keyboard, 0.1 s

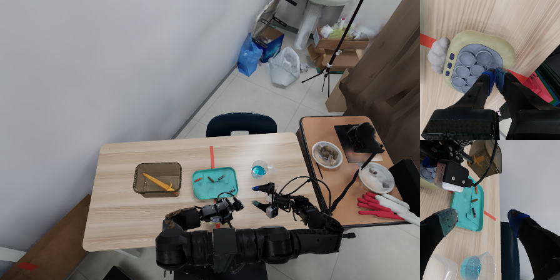R 196 1043 357, -92 26 29, -7 -84 54, 67. L 64 1187 291, 0 100 1, 47 0 -88, 0. Camera 1244, 0 85 53, 100 0 0

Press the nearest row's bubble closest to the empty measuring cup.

L> d1
